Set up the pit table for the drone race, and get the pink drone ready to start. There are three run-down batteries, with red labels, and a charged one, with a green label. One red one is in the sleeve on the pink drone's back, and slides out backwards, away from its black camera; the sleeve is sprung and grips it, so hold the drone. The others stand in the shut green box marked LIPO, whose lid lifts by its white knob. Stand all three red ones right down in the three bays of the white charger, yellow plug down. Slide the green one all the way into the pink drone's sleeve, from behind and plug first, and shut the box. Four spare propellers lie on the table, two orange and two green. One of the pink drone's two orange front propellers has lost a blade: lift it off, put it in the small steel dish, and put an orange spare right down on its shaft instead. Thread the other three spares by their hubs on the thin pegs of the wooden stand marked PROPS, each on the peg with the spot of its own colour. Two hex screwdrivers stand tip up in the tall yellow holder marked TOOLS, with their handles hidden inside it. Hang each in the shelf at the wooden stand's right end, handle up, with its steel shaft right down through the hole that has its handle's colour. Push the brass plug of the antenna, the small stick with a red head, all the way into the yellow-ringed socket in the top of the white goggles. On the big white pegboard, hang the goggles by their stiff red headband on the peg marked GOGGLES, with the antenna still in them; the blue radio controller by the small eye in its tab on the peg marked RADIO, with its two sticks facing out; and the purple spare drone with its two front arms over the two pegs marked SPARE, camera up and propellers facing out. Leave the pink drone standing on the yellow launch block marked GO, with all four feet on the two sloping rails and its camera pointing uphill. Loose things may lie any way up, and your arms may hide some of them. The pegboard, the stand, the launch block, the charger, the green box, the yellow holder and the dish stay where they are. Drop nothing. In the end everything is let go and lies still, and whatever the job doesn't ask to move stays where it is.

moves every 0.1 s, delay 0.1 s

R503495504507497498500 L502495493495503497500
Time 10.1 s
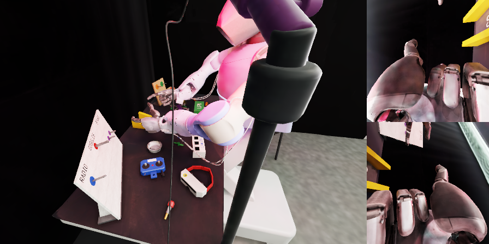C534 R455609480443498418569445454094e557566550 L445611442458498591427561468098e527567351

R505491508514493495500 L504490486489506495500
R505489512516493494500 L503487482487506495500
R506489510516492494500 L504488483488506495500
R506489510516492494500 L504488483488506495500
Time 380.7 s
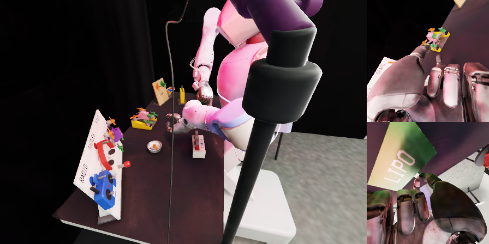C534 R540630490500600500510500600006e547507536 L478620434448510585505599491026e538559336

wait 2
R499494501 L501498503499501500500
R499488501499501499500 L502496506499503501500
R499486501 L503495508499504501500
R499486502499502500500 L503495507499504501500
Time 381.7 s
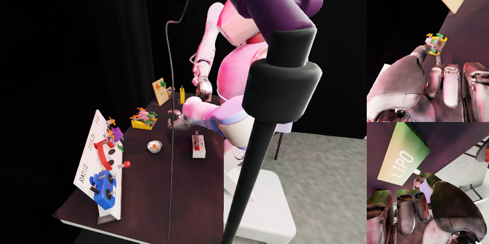C534 R537622493502600496521503598006e554503539 L480617439455512588502599488026e536558337

R495496507497507499500e515505518 L502496506500503501500e494493502
R495497508497508499505 L502496505499503500500e493492503
R493497510496510499505 L502494506499503501500
R492497511496511499500 L503495508499504501500
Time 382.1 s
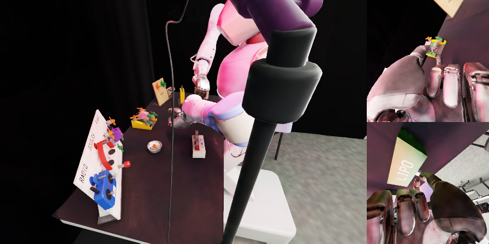C534 R535621496502600492532507594008e559504545 L481615441458512590500599487026e534556337

R494497507497508500500 L502497506
R494497507497508500500e514506513 L502496505499502501500
R493497510496510499500e516507515 L503495506499503501500
R492497512496511499500 L504495507499504501500
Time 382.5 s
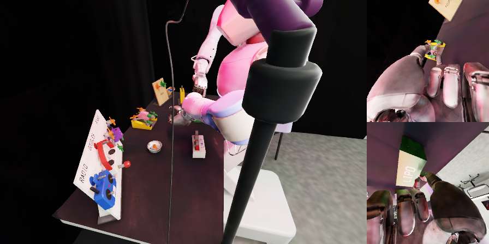C534 R532619501502599486547512588008e564505549 L482613444462513592498599485026e533555338

R494498508497508499500 L503497505
R495498507497508499500 L502497506500502500500e494492504
R493497509496510499500 L502496507499503500500e492491504
R492496511496510499500 L502494507499504501500
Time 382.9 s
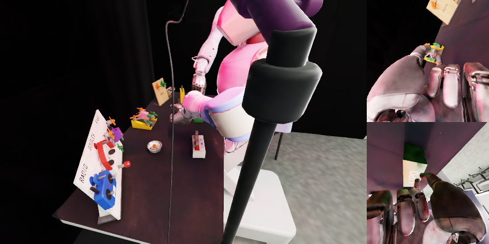C534 R530619504501598481557515581008e568507552 L483611446465513593497599485026e531553339

R494497508497507500500 L502496505499503501500
R494497508497508500505e511505508 L502496506499503501505
R493497510496510499505e513506509 L503496507499503501505
R493497511496511498500 L504495507499503501500
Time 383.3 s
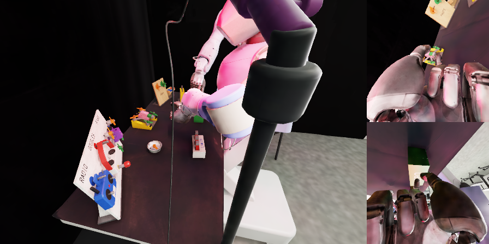C534 R527617508499597476567518572012e572508555 L484610449469514594495598483029e529551341

R494498508497508499500 L503496505
R494498508497508499500 L502496505500503500500e494491504
R493497510497510499500 L503496507499504500500e493489505
R493497512497511499500 L502494507499504501500
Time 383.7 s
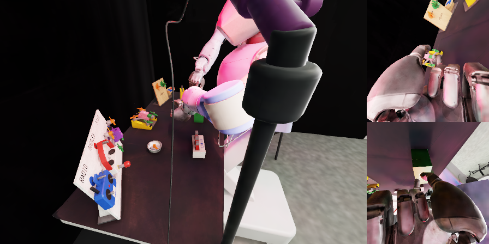C534 R524616513497596471578520559012e576510557 L485608452474515595493598482029e527549342

R494498509497508499500 L502496505
R494498508497508499500 L502497505499502501500
R493497510496510499500 L503496507499503501500
R493497511496511499500 L503495508499504501500
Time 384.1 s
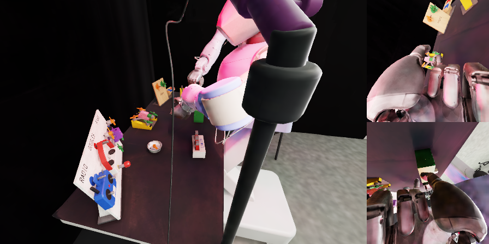C534 R521615516495594467585521548012e578510558 L486606454477516596491598482029e526547343

R495498508498508499500e499497499 L502496505
R494498509498508499506e498497498 L502496505500502500500e495490505
R492497511496510500506 L503496506499503500500e494489506
R492497511496511500500 L503494508499504502500
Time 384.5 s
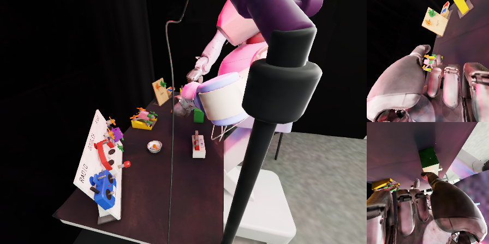C534 R519614520491593464591522535017e580510559 L487604456481517597490598481029e524545345

R495498507497507499500 L502497505499503501500
R495498508497507499500 L502497505499503500500
R493497511496510499500e499497498 L503495507499503501500
R492497512496511499500e497496497 L503495507499503501500
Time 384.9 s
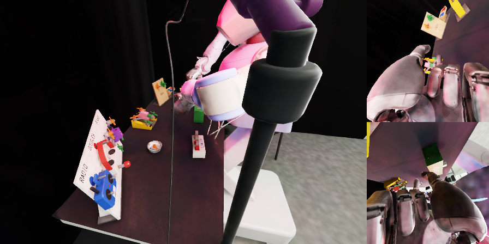C534 R516613525487591460596522519017e582511560 L488602459486518597487597480029e522542347

R494498508498508499500 L502497505
R494498508497508499500 L502496505500503501500e495490506
R493497510496510499500 L503495507499504501500e494487507
R493497510496510499500 L502495507499503501500
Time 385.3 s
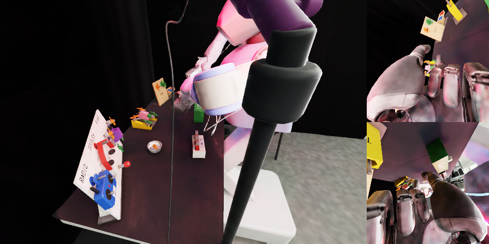C534 R513612528483589458597521506017e582511559 L489601462490519598486597480029e521540349

R493498511496511499505e498498499 L503496506499503500500
R493498512496511499505e497497498 L503495507499504501500
R493498511496510499500 L503495507499503501500
R492498511495510499500 L503496507499503501505
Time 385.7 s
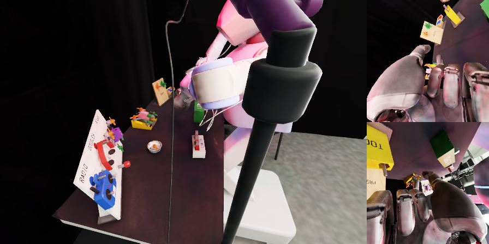C534 R510611533478587456597520490021e583511560 L490599464494520598484596479029e519537351

R492498511495511499500 L503495507499504501505
R493498511496511499500e498499499 L502495507499503501500e496488507
R493499511495511499500e496499499 L502495507499503501500e496488508
R493499511494510499500 L503495507499504501500
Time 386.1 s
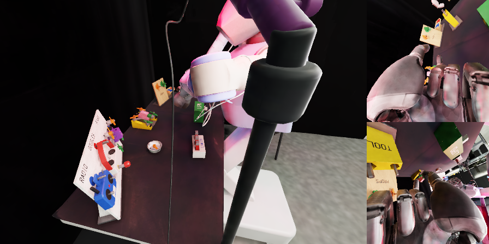C534 R506610538471583453594516470021e585512561 L491596468499521598481596479033e518534354

R494499510494510499500 L503496506499503500500
R496500506497506500500 L502497504
R497501506496505500500e497502500 L501497503500502501500
R495501508495507500500e497503501 L502497504
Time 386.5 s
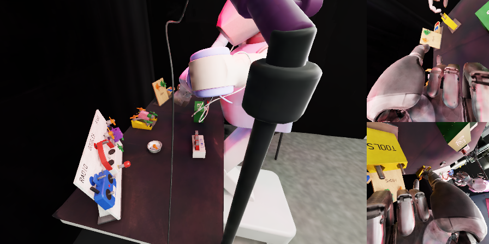C534 R505610541467580451591513461021e586514561 L492595469502522598480596479033e517532356

R495501508495507500500 L502497505499502500500
R496501507495507500500 L502497504499503500500e498491506
R497501504497504500500 L501498503
R497501504496504500500 L500498503
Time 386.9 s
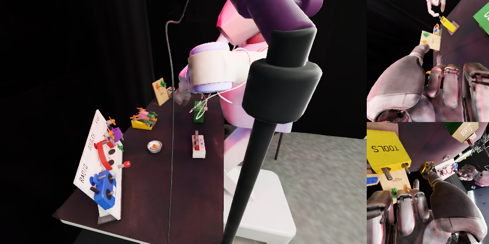C534 R503610543462577448587510451021e586516562 L493594471505523597479595479033e516530357

R498502505495505500500e500506502 L501498503500501501500
R498503504495504501500e499506502 L501498503
R497503504496504501500 L501498503499502500500
R498502504496504501500 L501498502
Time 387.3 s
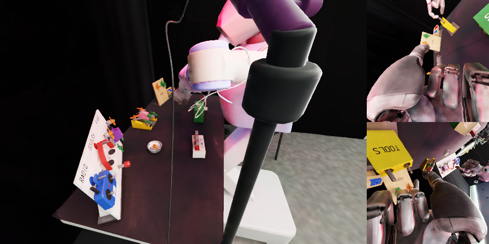C534 R502611545459573446584507446021e587518563 L493593472506523597478595479033e516530358

R498502504496503500500 L501498502
R499502503497502500500 L501499502
R499501503498502501500 L501499502500501501500
R498501503497503501500 L501499502e499493504
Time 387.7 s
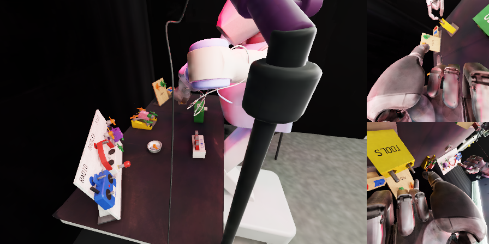C534 R502612546456570444582505443021e588521564 L494593473507524597477595479033e516529359

R498502503496503500500 L501499502e499492505
R499502503496503500500 L501498502500502500500
R499502503497503500500 L501498502
R499502503497503500500 L500499502
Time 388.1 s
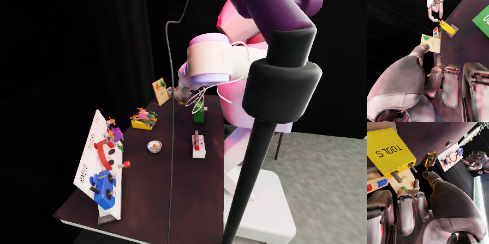C534 R501613547453567443579502439021e590524565 L494592473509523597477595479033e516527360

R498502503496503500500 L501499502499501500500
R498502503496503501500 L501499502
R499502503497502501500 L500499502
hold
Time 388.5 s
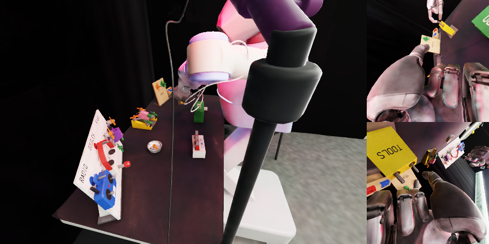C534 R500614549451564441577500436021e591527566 L494592474510524597477595479033e515526361

hold
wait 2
R498505497
R496510495
R496512495
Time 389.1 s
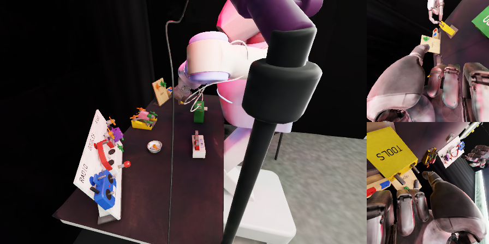C534 R499616547451564440577499436021e591530567 L494592474510524597477595478033e515526361

R497508497
R497509497e506514502
R496511496e503516502
R498508498
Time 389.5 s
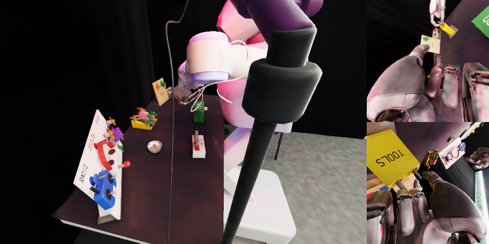C534 R498620545451564441577499436021e591534567 L494592474510524597477595478033e515526361

R498504499
R498502499
R499501499501500500491e503504500
R500500500501500500491e505504501
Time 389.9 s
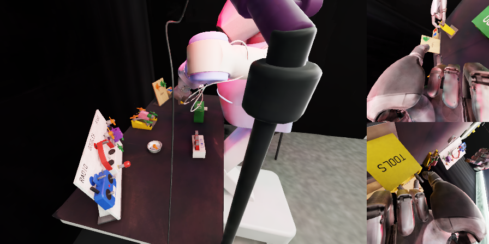C534 R497621545451564441577500436017e591536567 L494592474510524597477595478034e515526361

hold
hold
hold
hold
R500500500500500500487
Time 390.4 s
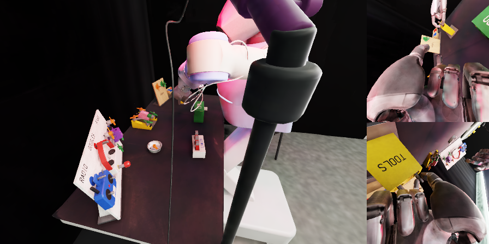C534 R497621545451564441577500436014e591537567 L494592474510524597477595478034e515526361

R500500500500500500487
hold
hold
hold
